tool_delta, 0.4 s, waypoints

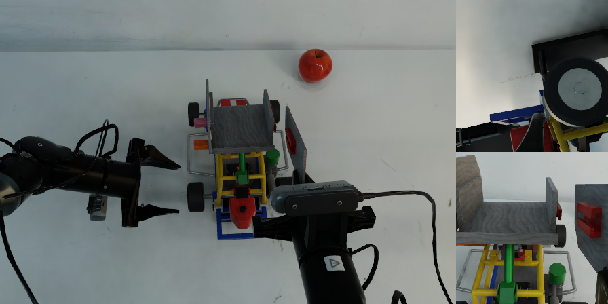R 98 448 235, -6 31 95, 100 -4 8, 4. L -99 581 290, 78 61 14, -1 -22 98, 72. Camera 684, 0 85 53, 100 0 0

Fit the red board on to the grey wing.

R495489507499498503496 L503495513500499495501
